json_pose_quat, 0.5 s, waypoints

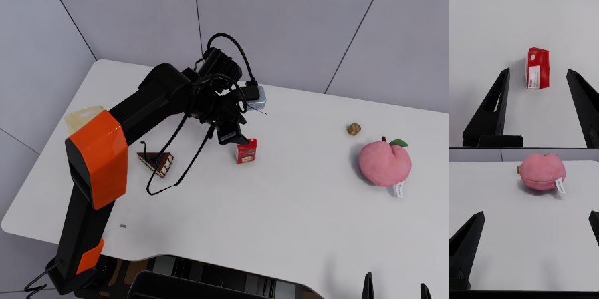R 123 -328 115, 100 1 -2, 1 -100 0, 94. L 376 14 139, 21 -56 -80, -94 -35 0, 55. Camera 60 -8 668, 44 10 -89, 22 -98 0
{"right": {"position": [0.123, -0.328, 0.115], "rotation": [0.004, -0.715, -0.003, -0.699], "gripper": 0.094}, "left": {"position": [0.376, 0.014, 0.139], "rotation": [0.179, 0.779, -0.543, 0.256], "gripper": 0.055}}

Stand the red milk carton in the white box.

{"left": {"position": [0.379, -0.001, 0.081], "rotation": [0.168, 0.802, -0.509, 0.264], "gripper": 0.056}}
